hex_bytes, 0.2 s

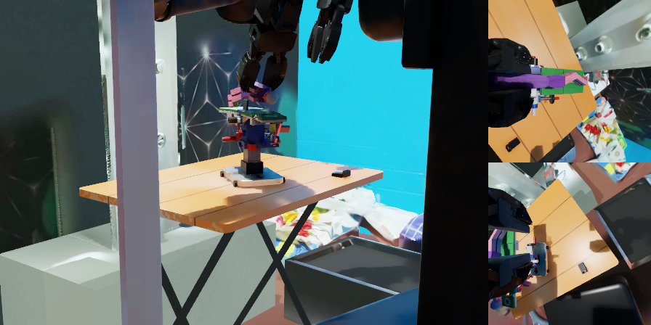R 174 44 1476, -27 96 -7, 29 1 -96, 35. L 28 100 1332, -21 81 54, 93 0 36, 24. Camera 311, 0 20 98, 100 0 0

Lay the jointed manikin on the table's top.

8008008008008008009407F17FA805800800800FFF
